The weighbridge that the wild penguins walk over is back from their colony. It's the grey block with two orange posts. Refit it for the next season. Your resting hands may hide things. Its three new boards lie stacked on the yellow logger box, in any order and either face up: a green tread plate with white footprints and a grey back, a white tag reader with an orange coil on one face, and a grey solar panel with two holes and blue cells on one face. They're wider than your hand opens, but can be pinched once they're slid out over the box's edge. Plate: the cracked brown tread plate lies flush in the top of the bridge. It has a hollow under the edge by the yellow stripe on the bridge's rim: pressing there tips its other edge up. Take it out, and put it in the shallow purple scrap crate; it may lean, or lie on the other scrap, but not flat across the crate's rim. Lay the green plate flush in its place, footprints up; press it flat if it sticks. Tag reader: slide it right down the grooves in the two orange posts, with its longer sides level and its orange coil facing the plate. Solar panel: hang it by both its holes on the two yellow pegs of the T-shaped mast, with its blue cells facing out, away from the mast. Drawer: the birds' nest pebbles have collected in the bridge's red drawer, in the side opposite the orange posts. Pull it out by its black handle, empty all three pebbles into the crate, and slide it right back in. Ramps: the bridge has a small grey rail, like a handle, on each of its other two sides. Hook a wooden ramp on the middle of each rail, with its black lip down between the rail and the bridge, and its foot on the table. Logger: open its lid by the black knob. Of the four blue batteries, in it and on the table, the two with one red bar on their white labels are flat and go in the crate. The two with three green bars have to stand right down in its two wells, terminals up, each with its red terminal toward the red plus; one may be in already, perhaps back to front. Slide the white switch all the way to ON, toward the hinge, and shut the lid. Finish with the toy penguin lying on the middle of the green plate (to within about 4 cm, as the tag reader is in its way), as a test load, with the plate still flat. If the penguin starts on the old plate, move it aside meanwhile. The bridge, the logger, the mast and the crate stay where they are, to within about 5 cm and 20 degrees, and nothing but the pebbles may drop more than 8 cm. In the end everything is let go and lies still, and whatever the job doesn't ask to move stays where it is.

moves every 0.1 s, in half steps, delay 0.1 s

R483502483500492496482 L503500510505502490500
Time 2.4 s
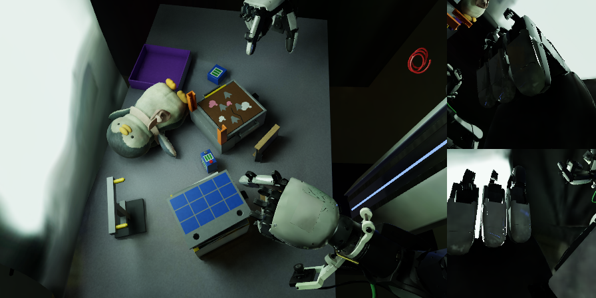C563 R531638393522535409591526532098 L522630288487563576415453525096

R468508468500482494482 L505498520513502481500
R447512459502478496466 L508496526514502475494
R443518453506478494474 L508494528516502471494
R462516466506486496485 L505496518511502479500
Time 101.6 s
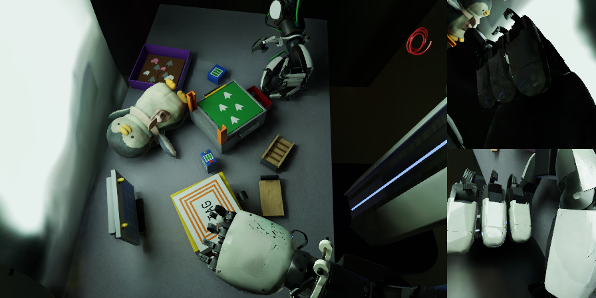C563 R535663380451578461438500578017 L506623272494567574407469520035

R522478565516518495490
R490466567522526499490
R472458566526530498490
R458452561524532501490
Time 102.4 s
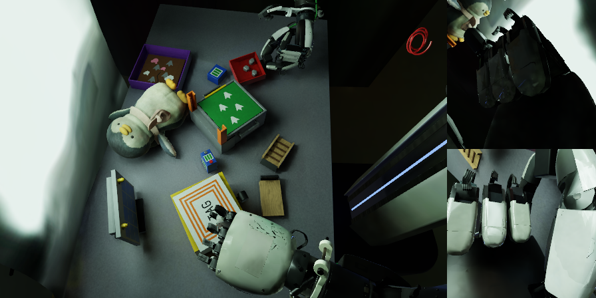C563 R532654400448585496464482592017 L506623272494567574407469520035

R431460516499524510490
R426462507493520508490
R426468497488518503490
R421472493486516503490
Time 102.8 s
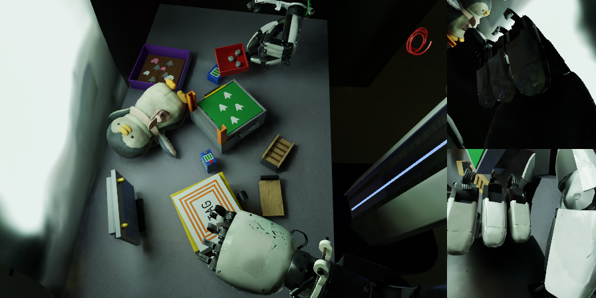C563 R520649401446584502479485597017 L506623272494567574407469520035

R446480495490508505490
R447484491488508503490
R437486482482508497490
R424480475478510499490
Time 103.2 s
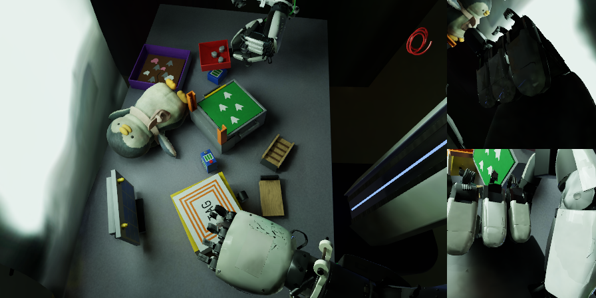C563 R508646400447585499487493599017 L506623272494567574407469520035

R447484483486506501490
R449488481486504499490
R443488480484506495490
R437484482484508499490
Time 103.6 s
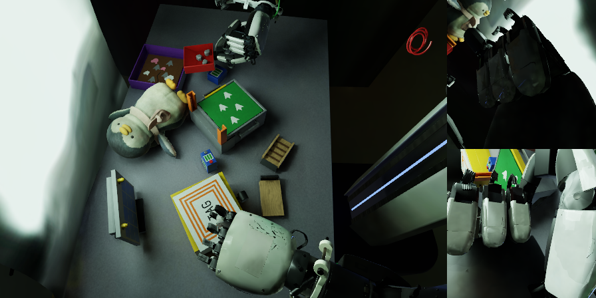C563 R497644396450587493493504600017 L506623272494567574407469520035

R449488481486504499490
R471492488492502498490
R475490490494500500490
R475492490494502498490
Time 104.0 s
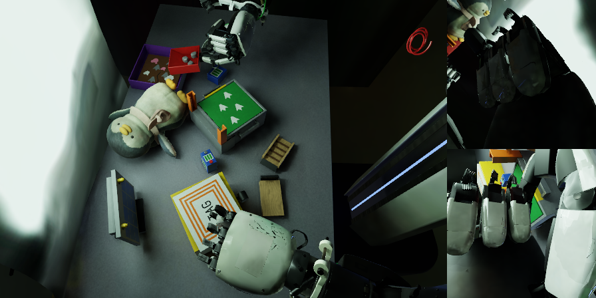C563 R489643393453587488496512599017 L506623272494567574407469520035

R471490492494504500490
R478490493494502500490
R480492495
R482492495496502500490
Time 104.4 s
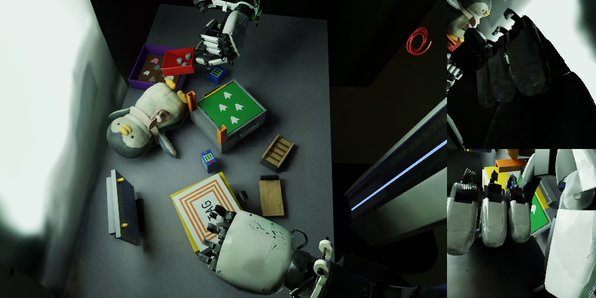C563 R485642392454588486498515599017 L506623272494567574407469520035

R482492495494502500490
R482492495
R486492497496502500490
R492492498
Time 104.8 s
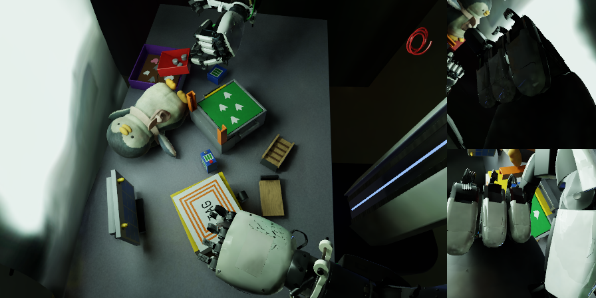C563 R482642391455588484500518598017 L506623272494567574407469520035

R496492500
R496492502
R496492502
R496492502
R496492502
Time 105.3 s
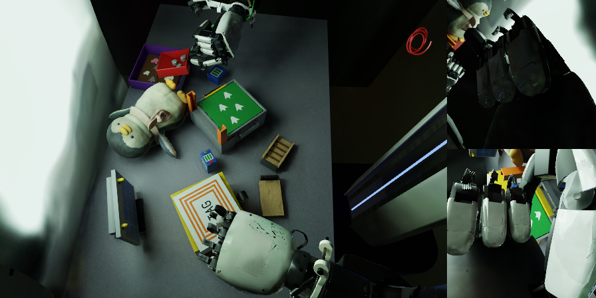C563 R482642391455588484500518598017 L506623272494567574407469520035

R498496502
R498498502
hold
hold
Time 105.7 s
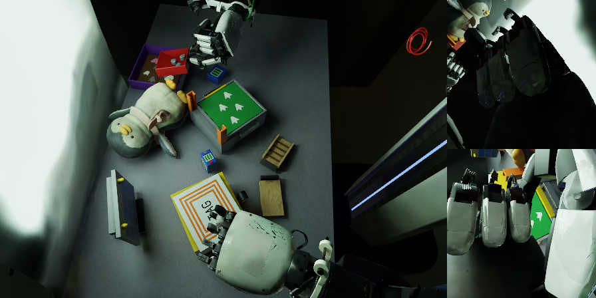C563 R482641391454587483500519598017 L506623272494567574407469520035

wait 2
R496494500494504494490
R492488500485508487490
R486480501477512483490
R482476499475514482490
R482478495473514480490
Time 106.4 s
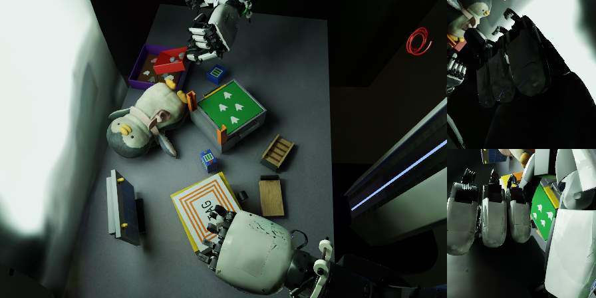C563 R480639391462590476509529595017 L506623272494567574407469520035

R482478495473514480490
R482482497473514480490
R482484499471514480490
R482488501471514482490
